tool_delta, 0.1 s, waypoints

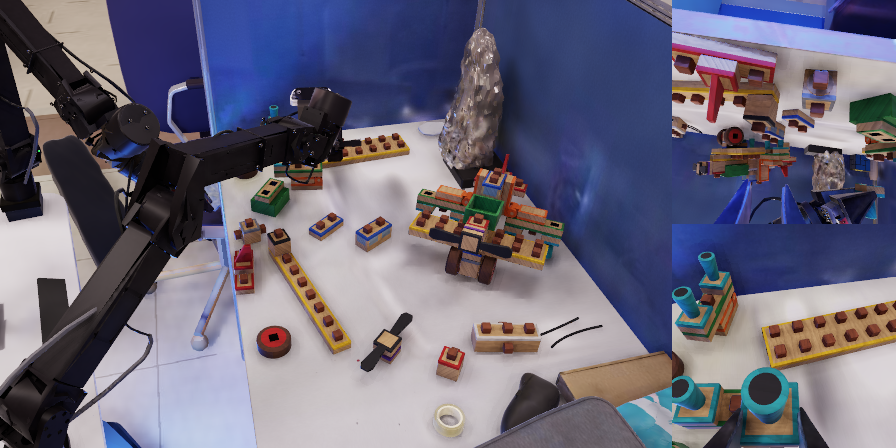R -41 625 1014, -4 51 86, 100 0 5, 31. L -212 621 828, 72 69 9, -25 13 96, 19. Camera 740, 0 63 78, 100 0 0

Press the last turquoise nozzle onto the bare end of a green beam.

R489501521500500500469 L500500501500500500501
